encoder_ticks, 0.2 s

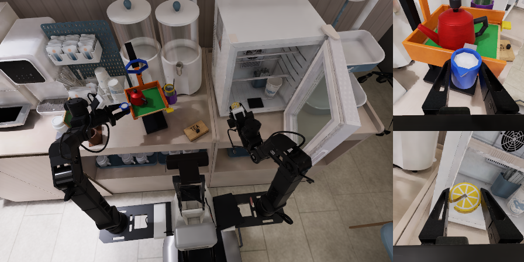R joints 21 98 -21 -75 -17 -19, 386 -234 178, 100 8 -5, 10 -94 33, 40. L joints 10 102 -62 -14 -63 27, 405 247 216, 55 -81 -23, -83 -55 -4, 34. Camera -162 -17 917, 51 -4 -86, -10 -100 -2
2289,3168,1809,1196,1860,1830,40,2163,3208,1346,1891,1328,2353,34

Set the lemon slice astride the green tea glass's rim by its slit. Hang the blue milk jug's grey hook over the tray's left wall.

2285,3159,1825,1159,1955,1767,0,2158,3223,1395,1792,1324,2309,0
